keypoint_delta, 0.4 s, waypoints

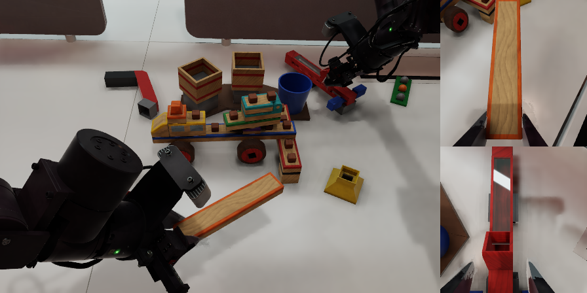R 256 474 634, -30 85 43, 83 1 56, 50. L -36 421 239, 58 71 39, 56 0 -83, 31. Camera 533, 2 74 68, 100 -2 0

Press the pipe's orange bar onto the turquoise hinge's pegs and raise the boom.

R494514508495499499502499504 L500500500483500526518500474
